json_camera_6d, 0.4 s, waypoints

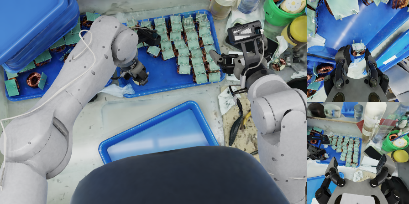R 205 -147 854, -23 -68 69, 96 -27 4, 121. L -45 -74 1029, 20 33 92, 76 54 -36, 39. Camera 1034, 0 -18 -98
{"right": {"position": [0.205, -0.147, 0.854], "rotation": [-0.162, -0.675, -0.719, 0.961, -0.275, 0.041], "gripper": 0.121}, "left": {"position": [-0.045, -0.074, 1.029], "rotation": [0.616, -0.775, 0.138, 0.761, 0.540, -0.360], "gripper": 0.039}}

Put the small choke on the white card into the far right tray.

{"right": {"position": [0.205, -0.147, 0.854], "rotation": [-0.162, -0.675, -0.719, 0.961, -0.275, 0.041], "gripper": 0.121}, "left": {"position": [-0.044, -0.071, 1.038], "rotation": [0.622, -0.771, 0.137, 0.756, 0.546, -0.362], "gripper": 0.060}}
